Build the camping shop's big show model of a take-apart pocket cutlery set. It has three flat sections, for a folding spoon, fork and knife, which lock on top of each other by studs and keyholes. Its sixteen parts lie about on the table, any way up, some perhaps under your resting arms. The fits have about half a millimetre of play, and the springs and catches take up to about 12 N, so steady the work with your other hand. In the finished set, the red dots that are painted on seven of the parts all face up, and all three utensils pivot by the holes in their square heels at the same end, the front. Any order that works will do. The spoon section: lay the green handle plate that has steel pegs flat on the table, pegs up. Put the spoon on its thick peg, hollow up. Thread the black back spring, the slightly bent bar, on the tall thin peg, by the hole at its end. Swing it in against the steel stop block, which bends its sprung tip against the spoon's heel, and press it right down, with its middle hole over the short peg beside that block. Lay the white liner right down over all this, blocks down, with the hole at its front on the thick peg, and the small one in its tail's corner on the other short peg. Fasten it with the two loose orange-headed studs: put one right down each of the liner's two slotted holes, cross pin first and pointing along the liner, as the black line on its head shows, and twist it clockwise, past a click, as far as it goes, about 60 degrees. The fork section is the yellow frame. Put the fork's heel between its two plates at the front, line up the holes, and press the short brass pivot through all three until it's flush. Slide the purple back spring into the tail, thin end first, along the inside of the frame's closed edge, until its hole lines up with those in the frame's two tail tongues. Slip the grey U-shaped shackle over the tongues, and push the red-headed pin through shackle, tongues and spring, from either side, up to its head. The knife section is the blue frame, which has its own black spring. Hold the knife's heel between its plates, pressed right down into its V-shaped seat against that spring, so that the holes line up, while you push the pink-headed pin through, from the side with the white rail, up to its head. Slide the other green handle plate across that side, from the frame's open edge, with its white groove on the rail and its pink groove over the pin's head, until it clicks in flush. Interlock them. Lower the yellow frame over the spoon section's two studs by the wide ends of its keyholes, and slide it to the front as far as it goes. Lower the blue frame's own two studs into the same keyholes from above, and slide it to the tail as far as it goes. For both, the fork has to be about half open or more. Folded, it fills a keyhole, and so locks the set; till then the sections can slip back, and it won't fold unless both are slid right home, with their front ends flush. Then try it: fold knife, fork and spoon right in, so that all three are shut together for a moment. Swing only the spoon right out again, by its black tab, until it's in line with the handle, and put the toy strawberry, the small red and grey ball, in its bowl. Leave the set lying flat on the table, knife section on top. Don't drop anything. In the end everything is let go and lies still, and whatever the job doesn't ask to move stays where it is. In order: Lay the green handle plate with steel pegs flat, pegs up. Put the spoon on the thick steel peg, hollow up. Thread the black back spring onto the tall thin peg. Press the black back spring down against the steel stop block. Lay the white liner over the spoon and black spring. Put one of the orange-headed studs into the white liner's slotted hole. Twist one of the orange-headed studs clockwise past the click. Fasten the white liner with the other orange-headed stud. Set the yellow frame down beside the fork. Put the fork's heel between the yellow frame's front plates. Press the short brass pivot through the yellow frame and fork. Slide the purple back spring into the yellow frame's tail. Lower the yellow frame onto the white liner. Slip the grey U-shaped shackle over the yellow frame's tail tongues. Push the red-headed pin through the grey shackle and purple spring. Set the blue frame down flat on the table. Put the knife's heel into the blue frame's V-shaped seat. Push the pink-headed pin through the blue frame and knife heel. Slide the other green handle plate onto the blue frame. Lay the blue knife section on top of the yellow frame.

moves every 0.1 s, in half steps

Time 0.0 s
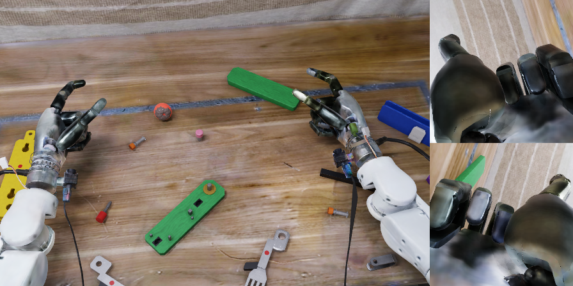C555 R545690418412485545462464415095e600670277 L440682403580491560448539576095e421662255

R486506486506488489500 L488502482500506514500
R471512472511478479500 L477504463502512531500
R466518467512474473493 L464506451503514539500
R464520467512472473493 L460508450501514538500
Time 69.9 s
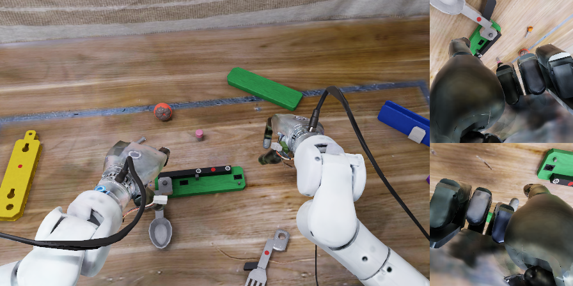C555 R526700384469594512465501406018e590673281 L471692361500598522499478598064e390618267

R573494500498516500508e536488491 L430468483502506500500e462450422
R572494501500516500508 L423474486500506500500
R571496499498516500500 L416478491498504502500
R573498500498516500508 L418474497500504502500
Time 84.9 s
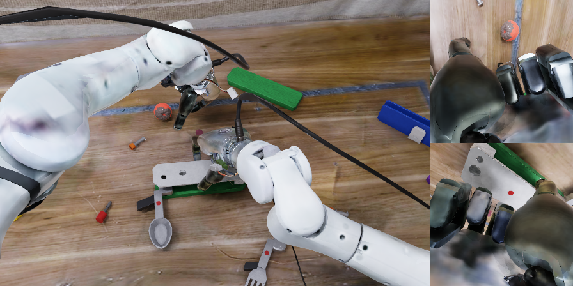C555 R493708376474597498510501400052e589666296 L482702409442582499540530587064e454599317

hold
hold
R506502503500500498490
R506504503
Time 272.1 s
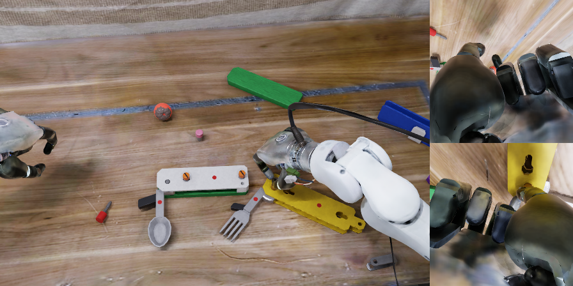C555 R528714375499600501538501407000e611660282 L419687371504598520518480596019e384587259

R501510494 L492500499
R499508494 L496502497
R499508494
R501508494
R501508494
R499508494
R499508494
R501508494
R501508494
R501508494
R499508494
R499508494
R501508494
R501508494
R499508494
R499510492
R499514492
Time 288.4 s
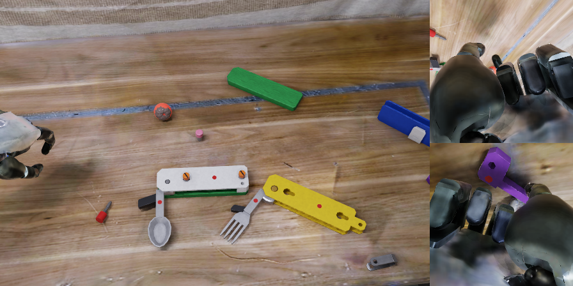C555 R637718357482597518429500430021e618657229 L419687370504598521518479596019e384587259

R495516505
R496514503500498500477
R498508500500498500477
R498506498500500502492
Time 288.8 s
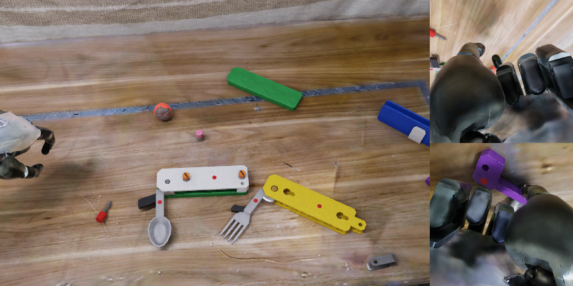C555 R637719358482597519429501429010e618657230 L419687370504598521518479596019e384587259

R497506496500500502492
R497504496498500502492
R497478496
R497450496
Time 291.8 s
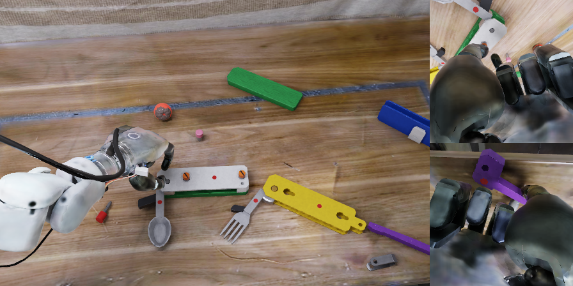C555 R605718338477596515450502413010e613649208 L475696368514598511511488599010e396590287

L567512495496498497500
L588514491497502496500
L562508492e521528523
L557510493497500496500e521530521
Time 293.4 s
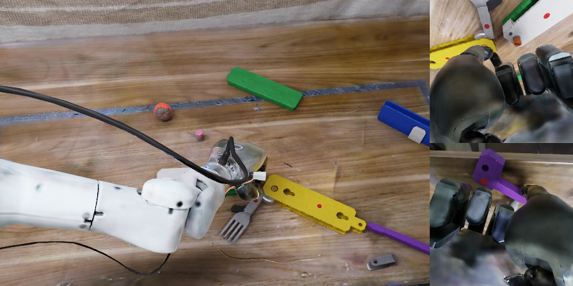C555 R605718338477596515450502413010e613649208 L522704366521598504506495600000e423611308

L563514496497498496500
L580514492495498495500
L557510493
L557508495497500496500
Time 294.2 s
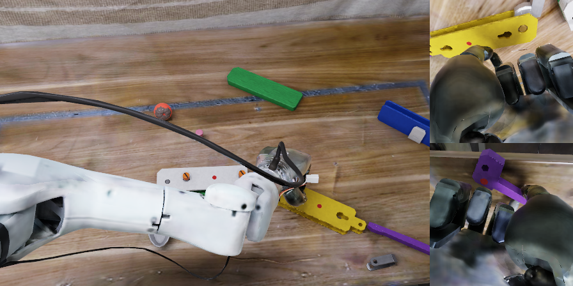C555 R605718338477596515450502413010e613649208 L544708365525597501504498600000e440620311

L527526497498500498500
L521528497
L515524496
L513520496
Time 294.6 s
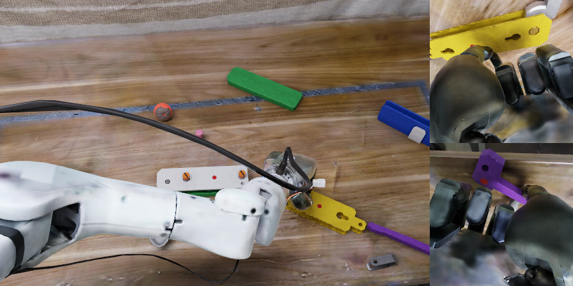C555 R605718338477596515450502413010e613649208 L547712365526597500504499600000e443623310

L511514495
L506512497
L502510498
L502512498
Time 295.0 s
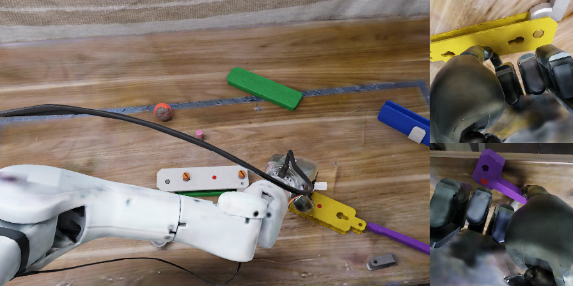C555 R605718338477596515450502413010e613649208 L548714365526597500504499600000e445624310

L502514498
L501514496
L499512494
L499508496
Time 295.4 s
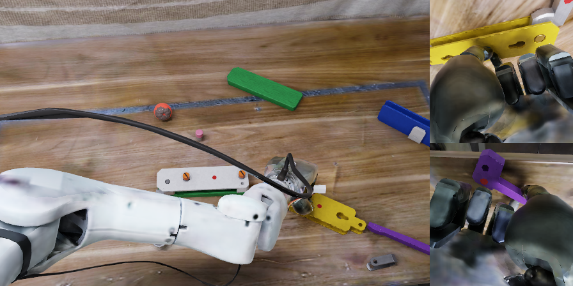C555 R605718338477596515450502413010e613649208 L548716365526597500504499600000e445626309

L498506498
L498504498
L498504498
L498504498
L498504498
L498504498
L498504498
L498504498
L500504498
L500504498
L498504498
L498504498
R500502500500502500492 L500504498
R498502500 L498504498
R496502501500502498492 L498504498
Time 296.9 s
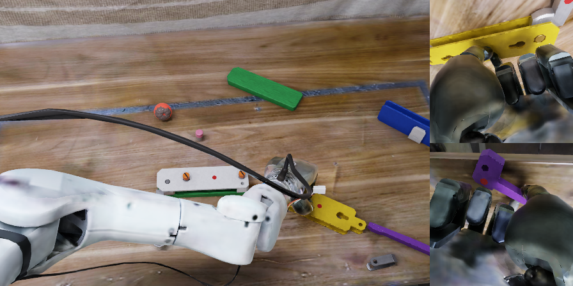C555 R605718338478596516449502414010e612649208 L548716365526596500504499600000e445626309

R496500501500504498492 L500504498
R494500501 L498504498
R494500499 L498504498
L498504498
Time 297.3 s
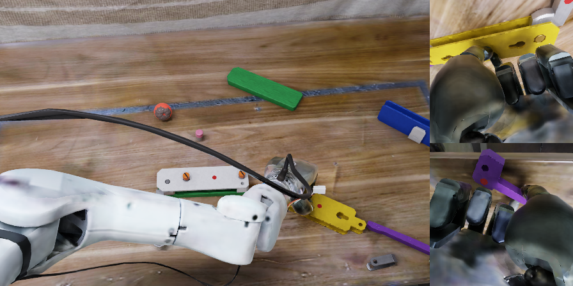C555 R605718338479596516448503415010e612650208 L548716365526596500504499600000e445626309

L498504498
L498504498
L500504498
L500504498
L498504498
L498504498
L498504498
L498504498
L498504498
L498504498
L498504498
L500504498
L498504498
R498500502 L498504498
R496500501 L498504498
R494500503 L498504498
R493498505 L498504498
R493498507 L498504498
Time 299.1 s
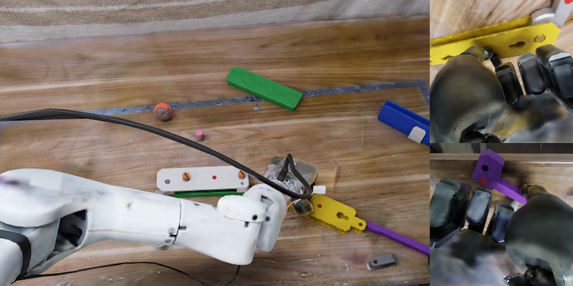C555 R604718338479596516447502415010e612650209 L548716365526596500504499600000e445626309

R493498507 L498504498
R493498507 L498504498
R493498505 L498504498
R493498507 L498504498
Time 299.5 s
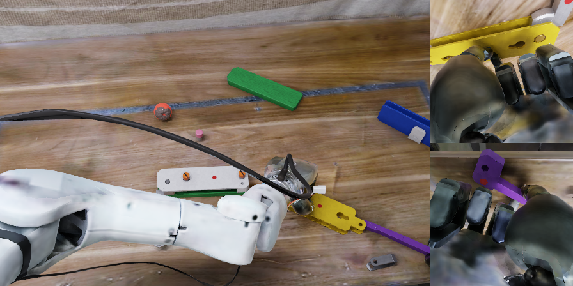C555 R603718339479596516447502415010e612651209 L548716365526596500504499600000e445626309

R495498505 L498504498
R497496504 L498504498
R500498502 L498504498
R500498502 L498504498
L498504498
L498504498
L498504498
L498504498
L498504498
L498504498
L498504498
L498504498
L498504498
R487500508 L498504498
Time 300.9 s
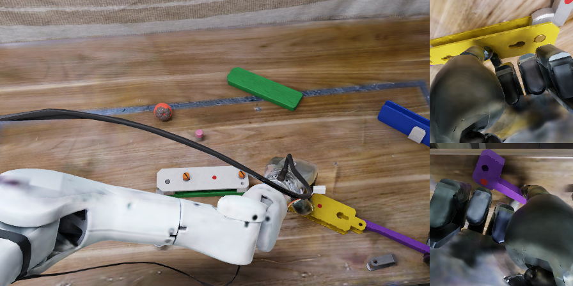C555 R602718339479596516448502415010e612651210 L548716365526596500504499600000e445626309

R474500515 L498504498
R461500519 L498504498
R459500517 L498504498
R461500517 L498504498
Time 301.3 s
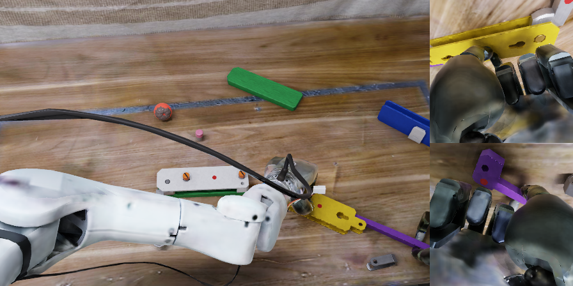C555 R597718343479597516447503415010e612654214 L548716365526596500504498600000e445626309

R459500519 L498504498
R459500519 L498504498
R455502516 L498504498
R457502517 L498504498
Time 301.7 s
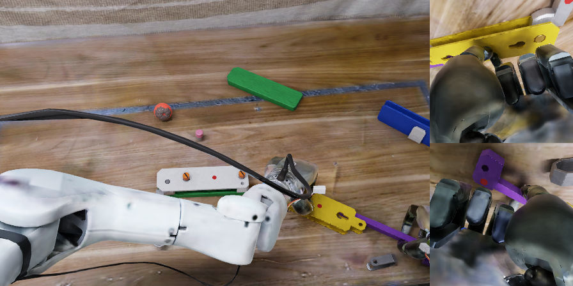C555 R590718346480597516447503415010e611658219 L548716365526596500504498600000e445626309

R457502517 L498504498
R461500519 L498504498
R461500517 L498502498
R457502519 L498502498
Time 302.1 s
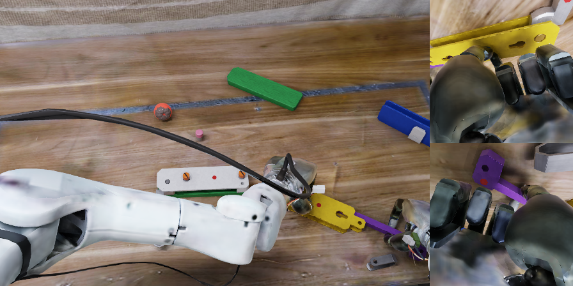C555 R584718350480597516447503416010e611662225 L547716365526596501504498600000e445626309

R451502518 L503504494
R468500512500498502516 L503504494
R483500504500498502516 L503502494
R492500499500498500513 L503502494
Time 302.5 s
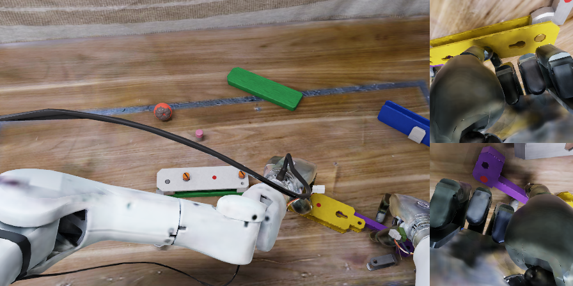C555 R580718352479596516447503415020e610664228 L547716366526596501504498600000e445626309

R496502497 L503502494
R496502497 L503502494
L503502494
L503502494
R505474495 L503502494
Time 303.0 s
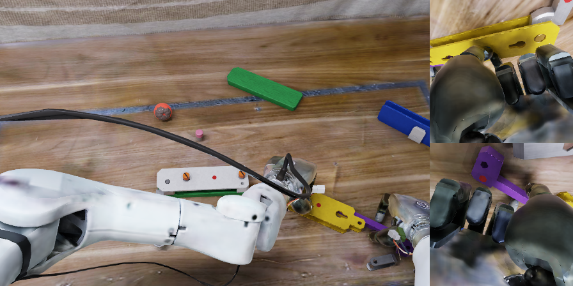C555 R579717351479597516448503415021e610664228 L547716366526596501504498600000e445626309

R511444489 L503502494
R513452496 L503502494
R508480501 L503502494
L503502494
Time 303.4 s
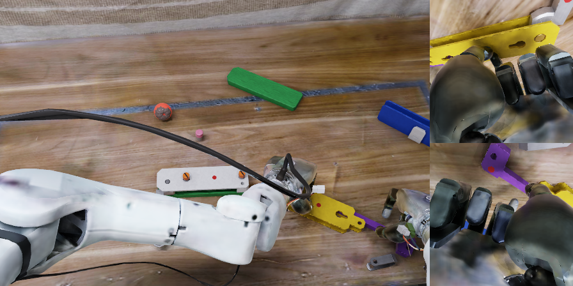C555 R581711350479596516448503415021e613661227 L547716366526596501504498600000e445626309

L503502494
L503502494
L503502494
L503502494
L503502494
L503502494
L503502494
L503502494
L503502494
L503502494
R513502490499484496494 L503502494
R529504482497470490494 L503502494
R551500479498466484492 L503502494
R553500479498464486495 L503502494
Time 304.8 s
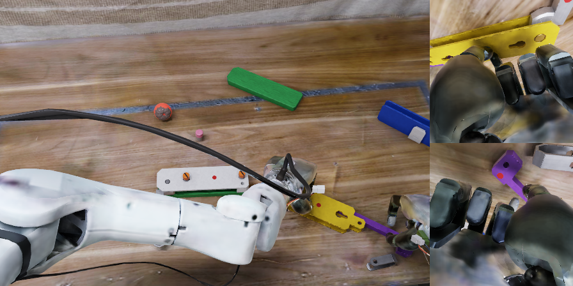C555 R584712346481598510467503406013e619652222 L547716366526596501504498600000e445626309

R553500479498464486494 L503502494
R555500479500464484500 L503502494
R551502479500464484493 L503502494
R550504476498464486500 L503502494
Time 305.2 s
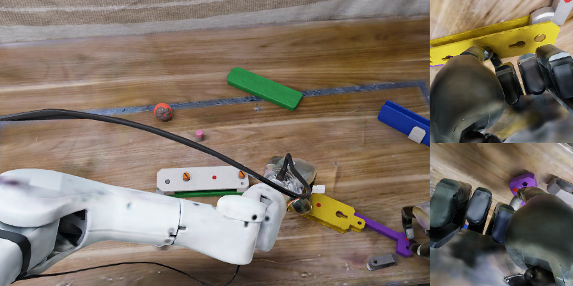C555 R592712341488599505494504400000e625640219 L547716366526596501504498600000e445626309

R549504478496464485500 L503502494
R549504480498464486500 L503502494
R547504480498464488500 L503502494
R545508478498466488500 L503502494
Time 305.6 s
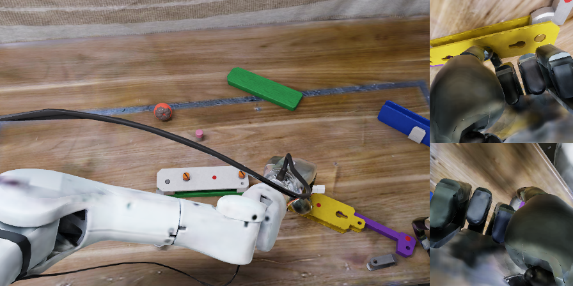C555 R600713337496600501521502402000e631632221 L547716366526596501504498600000e445626309

R534528486499478490500 L503502494
R521550493499488494500 L503502494
R505540495498494500500 L503502494
R498516498 L503502494
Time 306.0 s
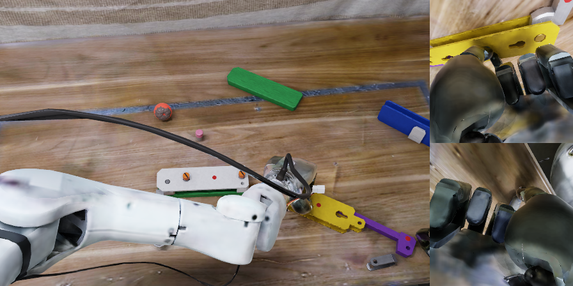C555 R604720335500600500529500404000e632630224 L547716366526596501504498600000e445626309

R491502507 L503502494
R480500512 L503502494
R469500518 L503502494
R461500521 L503502494
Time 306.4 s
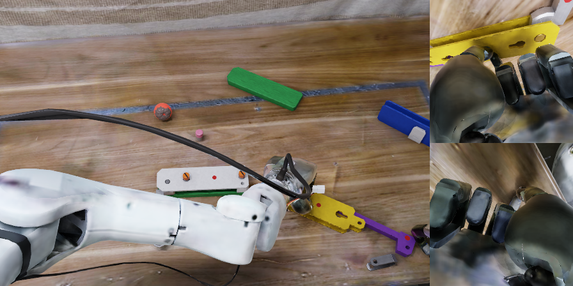C555 R602720338500600500528500404000e632631226 L547716366526596501504498600000e445626309

R454500524 L503502494
R451500522 L503502494
R451500522 L503502494
R447500521 L503502494
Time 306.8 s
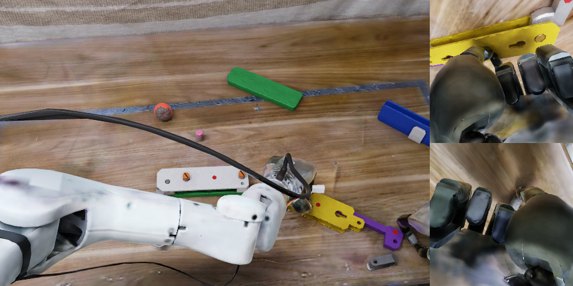C555 R595720343501600500527500404000e633634231 L547716366526597501504498600000e445626309

R443500521 L503504492
R445500521 L503504492
R451500520 L503502490
R457500517 L505502491
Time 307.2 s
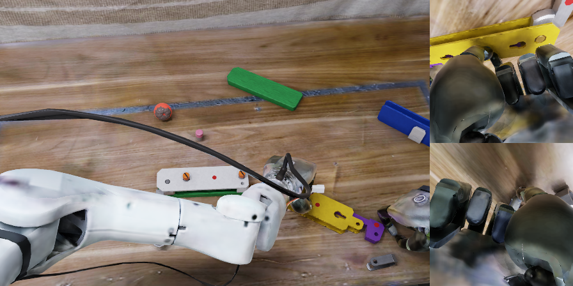C555 R588720347500600501528501404000e633636236 L547716366526597501504498600000e445626309

R468502512 L503502492
R475502509 L503504492
R479500507 L505504493
R479500507 L505502493
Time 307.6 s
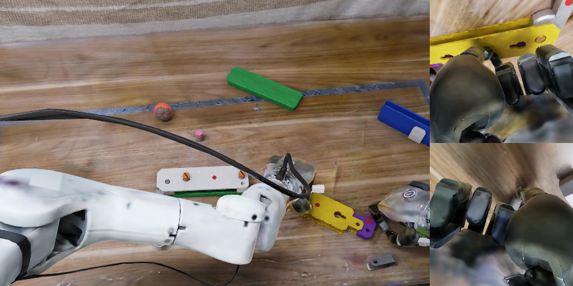C555 R583720349500600501528501404000e633637240 L547716366526597501504498600000e445626309

R479500507 L503502492
R483500504 L503502490
R486500500 L503502492
R488498500 L503502492
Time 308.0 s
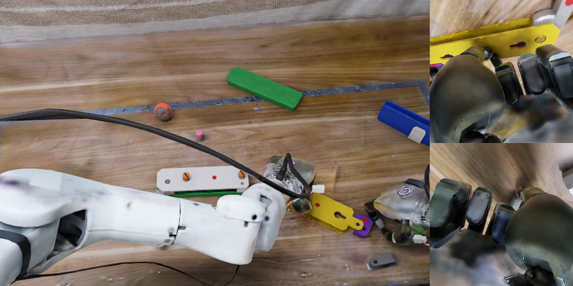C555 R582720351500600500528500404000e633637241 L547716366526597501504498600000e445626309

R486496502 L503502492
R484496502 L503502492
R486496500 L503502492
R488498498 L503502492
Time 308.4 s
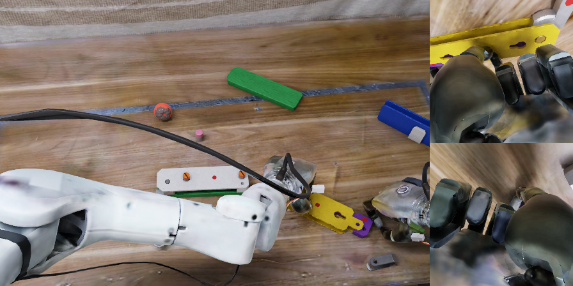C555 R581719351500600500528500404000e633637242 L547716366526597501504498600000e445626309

R488498498 L503502492
R488498498 L503502492
R488498498 L503502492
R488498498 L503502492
R490500499 L503502492
R492500497 L505502493
R494500497 L505502493
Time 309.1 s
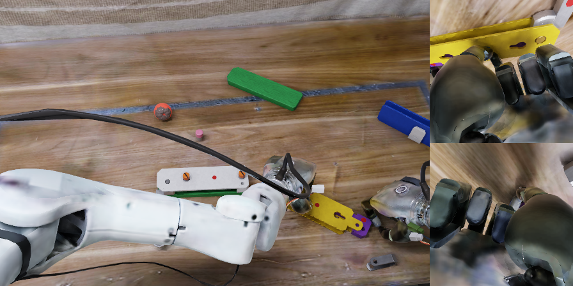C555 R580719351500600501529501404000e633638242 L547716366526597501504498600000e445626309

R496500497 L505502491
R496500497 L505502491
R496500497 L505502493
L505502493
R494500501 L505502493
R492500503 L505502491
R489500505 L505502491
R487500506 L505502493
R493500505 L505502491
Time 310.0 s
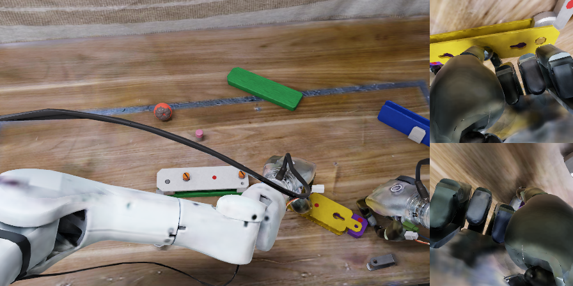C555 R578719352499600500529501404000e633638243 L547716366526597501504498600000e445626309

L505502491
L505502491
L505502491
L505502491
L505502491
L505502491
L505502491
L505502491
L505502491
L505502491
L505504491
L505502491
R498500502 L505502491
R496500503 L505502491
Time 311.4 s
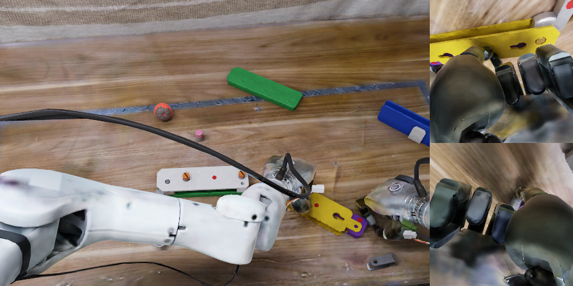C555 R578719352499600500529501404000e633638244 L547716366526597501504498600000e445626309

R493500505 L505502491
R491500505 L505502491
R494500503 L505502491
R496500499 L505502491
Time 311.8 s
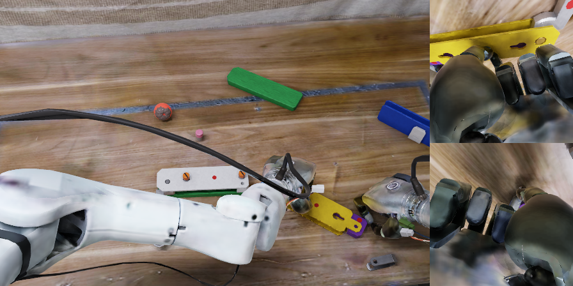C555 R577719353500600500529500404000e633638245 L547716366526597501504498600000e445626309

R496498499 L505502491
L505502491
L505502491
L505502491
L505502491
L505502491
L505502491
L505502491
L505502491
L505502491
L505502491
R507502495 L505502491
R515504490 L505502491
R520498488 L505500493
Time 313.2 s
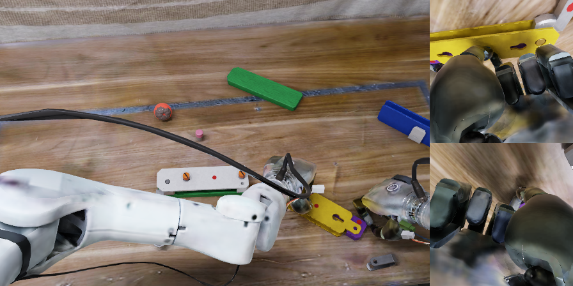C555 R577719352499600501530501405000e633638244 L547716366526597501504498600000e444625309

R526494489 L505496495
R521470497 L505468495
R516452502 L505440495
R513462508 L507442505
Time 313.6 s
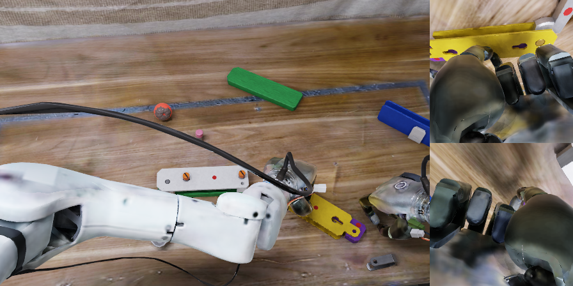C555 R578713350499600500530501405000e633636242 L547712363525597498504501600000e444623310

R513486506 L510458515
R512502502 L505482509
R510502501 L505486507
R512502502 L505486507
R512502502 L507486507
R512502502 L507486507
R512502502 L507486507
R512502502 L507486507
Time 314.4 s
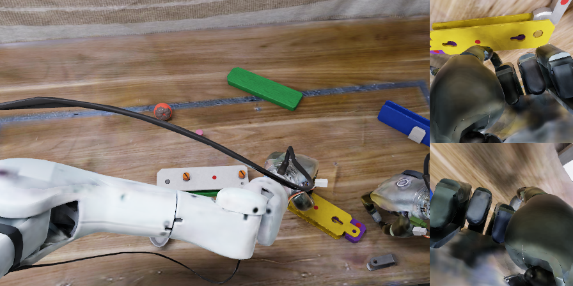C555 R578712350499600500530501405000e634636241 L547710364525597499504500600000e443622310

R510502503 L507486507
R508502503 L505486507
R504502503 L503490504
L504496501
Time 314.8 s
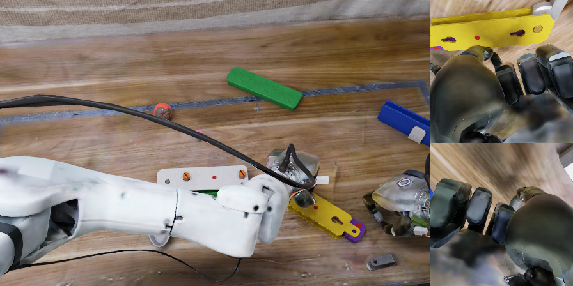C555 R579712351499600500529501404000e634636241 L547709365526597500504499600000e443622311

L502498500
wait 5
L509498493498500514500
L518498484499500526500
L533492478502502533500
